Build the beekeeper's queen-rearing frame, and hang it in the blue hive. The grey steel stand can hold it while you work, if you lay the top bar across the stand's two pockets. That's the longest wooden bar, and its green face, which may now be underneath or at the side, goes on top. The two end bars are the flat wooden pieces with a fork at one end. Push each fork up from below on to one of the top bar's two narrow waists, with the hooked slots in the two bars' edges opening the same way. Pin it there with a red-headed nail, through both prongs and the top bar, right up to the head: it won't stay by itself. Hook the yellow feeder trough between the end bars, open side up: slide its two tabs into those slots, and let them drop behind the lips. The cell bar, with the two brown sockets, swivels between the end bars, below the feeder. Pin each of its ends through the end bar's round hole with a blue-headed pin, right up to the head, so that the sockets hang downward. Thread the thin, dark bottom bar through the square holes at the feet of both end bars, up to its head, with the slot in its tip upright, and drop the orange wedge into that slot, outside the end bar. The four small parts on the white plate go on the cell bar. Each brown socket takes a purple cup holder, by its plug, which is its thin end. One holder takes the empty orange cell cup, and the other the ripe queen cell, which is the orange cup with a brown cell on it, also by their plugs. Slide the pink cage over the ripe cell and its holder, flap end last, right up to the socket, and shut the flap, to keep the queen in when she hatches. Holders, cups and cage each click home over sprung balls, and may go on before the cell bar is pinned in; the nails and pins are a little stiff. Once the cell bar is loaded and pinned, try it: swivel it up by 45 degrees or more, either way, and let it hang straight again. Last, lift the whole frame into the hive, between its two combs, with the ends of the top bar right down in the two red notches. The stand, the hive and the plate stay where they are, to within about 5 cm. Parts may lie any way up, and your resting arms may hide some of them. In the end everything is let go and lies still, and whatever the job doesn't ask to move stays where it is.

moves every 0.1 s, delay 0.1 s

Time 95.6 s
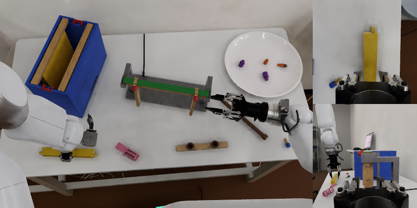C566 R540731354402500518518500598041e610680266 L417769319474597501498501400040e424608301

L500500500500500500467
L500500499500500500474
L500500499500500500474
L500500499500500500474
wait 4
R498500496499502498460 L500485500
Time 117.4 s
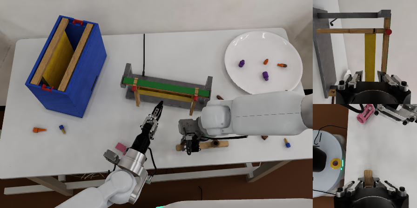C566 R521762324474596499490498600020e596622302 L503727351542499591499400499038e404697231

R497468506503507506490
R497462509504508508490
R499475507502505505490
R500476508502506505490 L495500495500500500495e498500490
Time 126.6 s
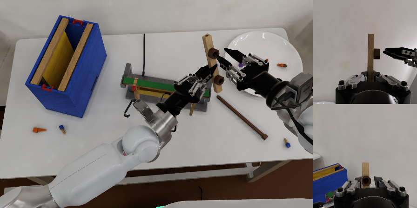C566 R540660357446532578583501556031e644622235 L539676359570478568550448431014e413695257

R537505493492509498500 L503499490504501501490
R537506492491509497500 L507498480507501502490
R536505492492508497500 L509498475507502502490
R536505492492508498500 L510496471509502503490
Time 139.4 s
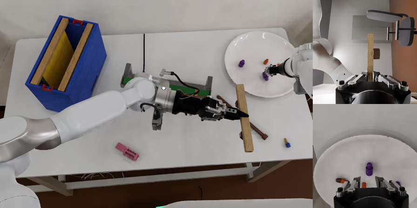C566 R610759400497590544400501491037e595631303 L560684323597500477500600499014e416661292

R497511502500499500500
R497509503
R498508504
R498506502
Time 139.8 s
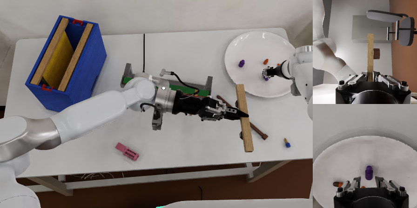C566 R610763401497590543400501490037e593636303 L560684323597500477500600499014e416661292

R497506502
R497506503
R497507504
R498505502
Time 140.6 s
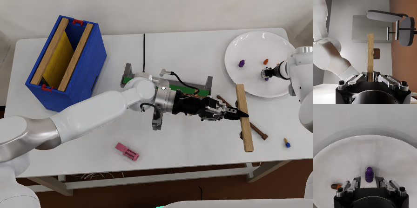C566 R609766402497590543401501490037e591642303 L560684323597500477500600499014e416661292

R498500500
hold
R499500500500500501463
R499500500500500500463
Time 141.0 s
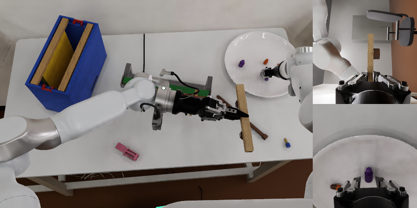C566 R609766402496590543401500490031e591642303 L560684323597500477500600499014e416661292

R501500500500500500475
R501500500500500500482
R501500500500500500482
R501500500500500500482
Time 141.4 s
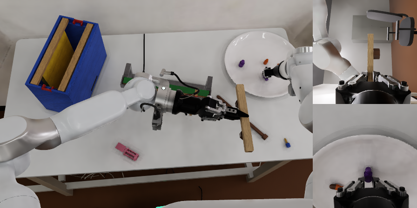C566 R609766402496590544401500490019e592640303 L560684323597500477500600499014e416661292

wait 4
R499485499
R499470499
R496465493498506505490
R492469485496511509490
R488477478494513512490
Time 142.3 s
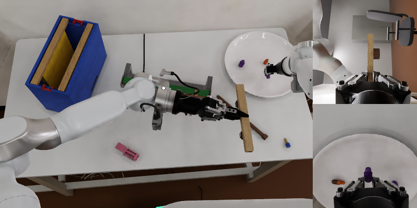C566 R607758399494591541400496495019e595630303 L560684323597500477500600499014e416661292

R487480477494513512490
R488481478494513512490
R487482477494513512490
R488482478494513512490
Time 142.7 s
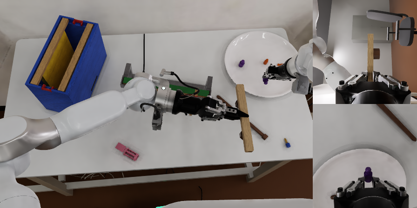C566 R602751389485593533403480515019e602620299 L560684323597500477500600499014e416661292

R487482477494513512490
R488482478494513512490
R486482476494513512490e513482486
R487483477494513512490e513482486
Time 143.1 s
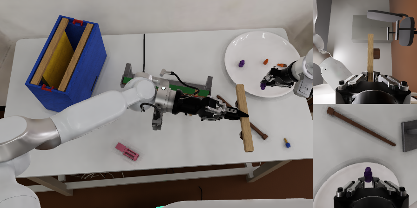C566 R596745379475593527413466536019e609613293 L560684323597500477500600499014e416661292

R488483475493513511490
R489483476493513511490
R488483476494513512490
R488484476494513512490
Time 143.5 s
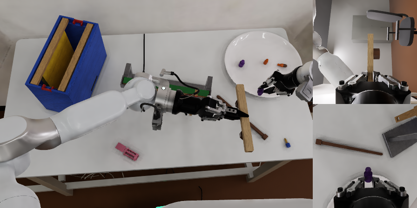C566 R590738369465591524428458555019e615607287 L560684323597500477500600499014e416661292

R488484475493513512490
R488483475493513512490
R488483475494513512490e523497471
R488484475494513512490e524500468
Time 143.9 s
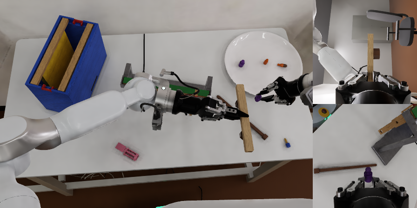C566 R585732359454586522448454572019e621603279 L560684323597500477500600499014e416661292

R486483476494513513490
R487483477494513512490
R487483476494513512490
R487483475493513512490e522508461
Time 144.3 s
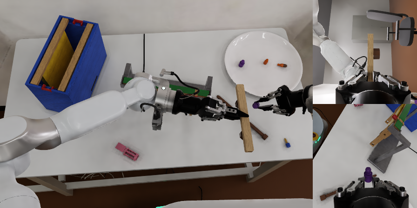C566 R580726349444580523470455584019e630603267 L560684323597500477500600499014e416661292

R487483475493513512490e522512458
R485482478494514513490
R485482477494514513490
R485482475494513513490
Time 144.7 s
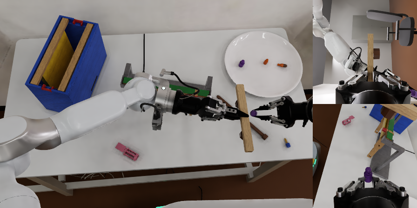C566 R575720339437573526494462592019e638608252 L560684323597500477500600499014e416661292

R485482476494513513490
R484481478495513513490
R483479480495513514490
R479475490496514516490
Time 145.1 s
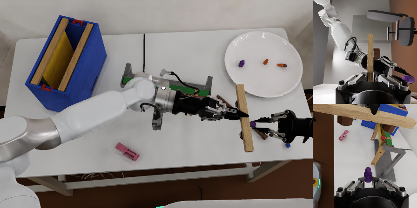C566 R571716327432568529515474595019e644621231 L560684323597500477500600499014e416661292

R477471501497515519490
R479478506495511516490
R480483512494510515490
R485486514495507511490
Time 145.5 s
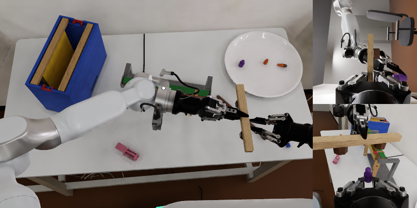C566 R563707328425553538538488592019e642642215 L560684323597500477500600499014e416661292

R490490510497503506490
R495493509498502504490
R496495507499502503490
R497496507499502503490
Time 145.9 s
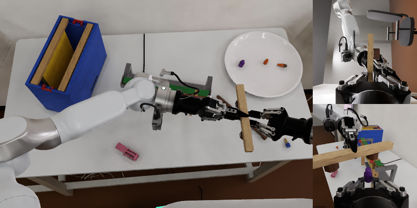C566 R559703331422548540544496590019e642642218 L560684323597500477500600499014e416661292

R496495506499502503490
R496495506499502503490
R495495505499502503490
R497497504
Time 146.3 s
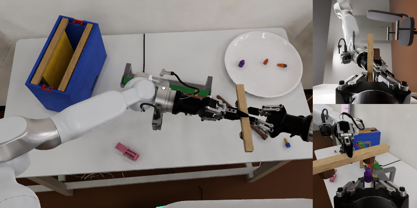C566 R557702333421545542547500588019e642643219 L560684323597500477500600499014e416661292

R498498502
hold
hold
hold
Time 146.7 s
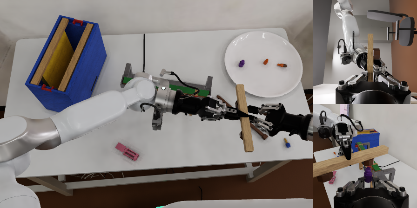C566 R557701334421545542547500588019e642644219 L560684323597500477500600499014e416661292

R498496500501500503490
R497492500503500506490
R498493500502500504490
R500496499
R500497499
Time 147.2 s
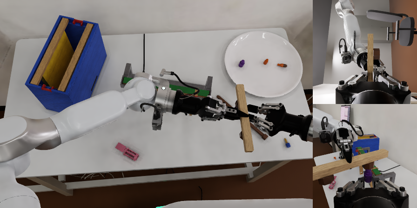C566 R556699334419539543547501588019e642646218 L560684323597500477500600499014e416661292

hold
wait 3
R499500500
R499499500500500501490
R499496500
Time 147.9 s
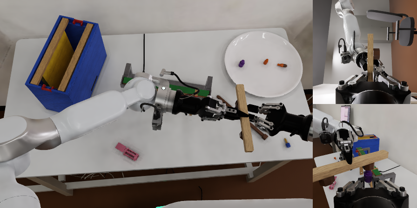C566 R556698334419539543547501588019e642645218 L560684323597500477500600499014e416661292

R500494501
R500494500
R500494500
R499495501
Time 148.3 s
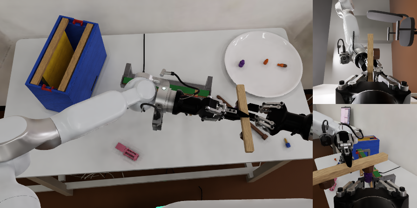C566 R556696334419539543547501588019e642645218 L560684322597500477500600499014e416661292

R499496501
R499496501
R499495501
R499495501
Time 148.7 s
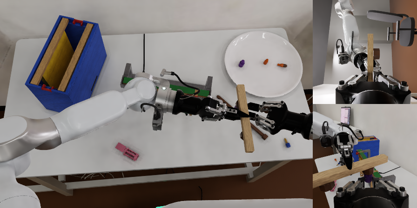C566 R556695334419539543547501588019e642644218 L560684322597499477500600499014e416661292

R499496501
R499497500
R500497500
R499496501
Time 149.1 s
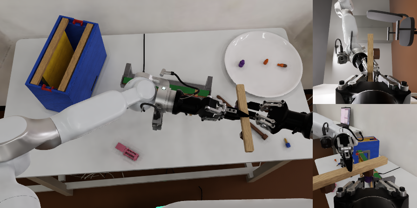C566 R556694334419539543547501588019e642644218 L560684322597500477500600499014e416661292

R498496502
R498496502
R499495501
R500495501
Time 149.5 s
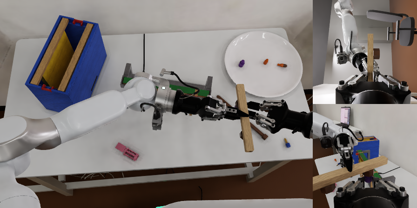C566 R555694334419540543547501588019e642643218 L560684323597500477500600499014e416661292

R499495501
R499496501
R499496502
R499495502
R499495501
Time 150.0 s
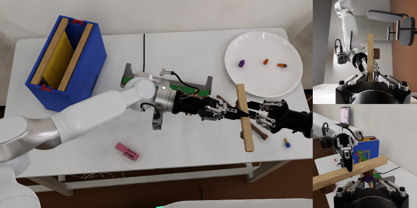C566 R556694334419540543547502588019e642643218 L560684323597499477500600499014e416661292

R500500500500500500490
R500500500 L500502499
L500503499
L500502500
L500502500
L500502500
L500502500
L500502500
L500502500
L500502500
L500502500
L500502500
R500500500500500500515 L500502500
R500500500500500500515 L500502500
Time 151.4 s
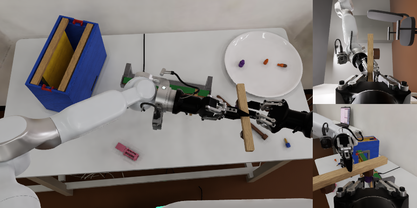C566 R556694335419540543547502588020e642643218 L560684323597499477500600499014e416661292

R500500500500500500513 L500502500
R500502499 L500498500
R500502499 L500498500
L500498500
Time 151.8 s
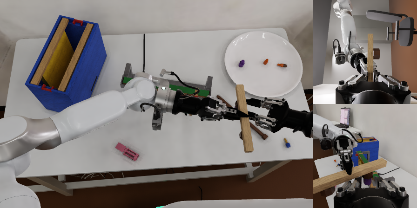C566 R555693335419539543547501588033e642643217 L560685323597500477500600499014e416661292

L500498500
L500498500
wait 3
R512495494
R523490488
R529501500499507500500
R531514515497515500500
R519512512498510500500
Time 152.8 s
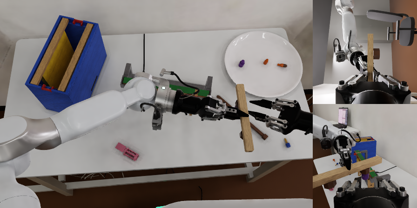C566 R564692334422540547552502585033e641645212 L560684323597500477500600499014e416661292

R513512514499509500500
R515518523498513499500
R513518520497512500500
R512517521497512500500e498509505
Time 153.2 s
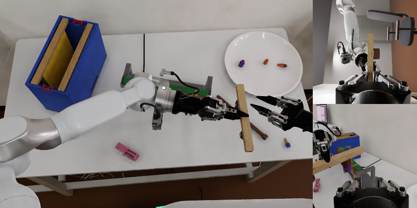C566 R570699342431543559567504574033e640648212 L560684323597500477500600499014e416661292

R515520525497514499500e497513507
R512515522498512500500
R512515522498512500500
R515518526498514500500
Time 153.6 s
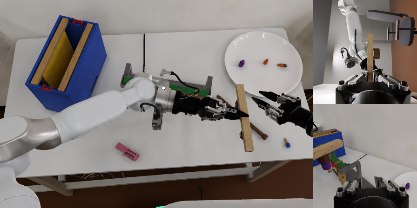C566 R575707351444547569579506561033e639652214 L560684323597500477500600499014e416661292

R512516522499512500500
R511515523499512500500
R514518526498514500500
R511515523498512501500
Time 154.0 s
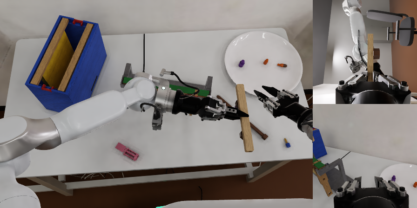C566 R580714359457549575588506547033e637660217 L560684323597500477500600499014e416661292

R510515523498512501500
R514518526498514500500
R510515523499512500500
R510515523499512500500
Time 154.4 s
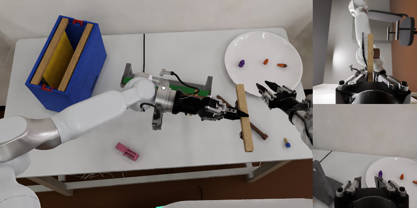C566 R585721369471552580595506530033e631671222 L560684323597500477500600499014e416661292

R513519526498514500500e486520522
R510517523498512501500e490514522
R509516523498512500500
R514518526497514500500
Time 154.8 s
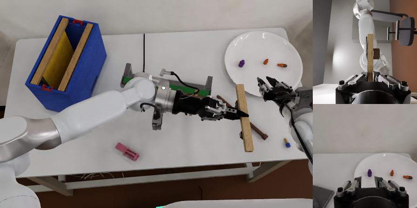C566 R591728378487555582599506512033e626679229 L560684323597500477500600499014e416661292

R508517522498512501500
R509516524499512501500e484513526
R511521525498514500500e482512531
R510518522497512500500
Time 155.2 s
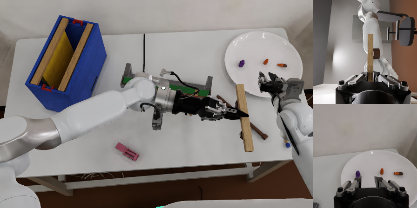C566 R597737388506558581599504490033e616687240 L560684323597500477500600499014e416661292

R507517524498512501500
R512519526498514500500
R508518522498512500500e478506531
R507518523498512501500e478503534
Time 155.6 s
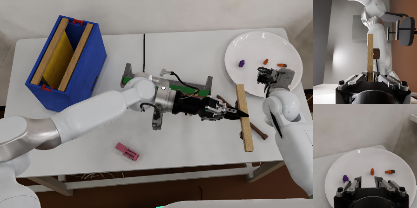C566 R601743396518560578597504474033e608691250 L560684323597500477500600499014e416661292

R511518524497512500500
R509517522497511500500
R502509514499507500500
R502508511499506500500
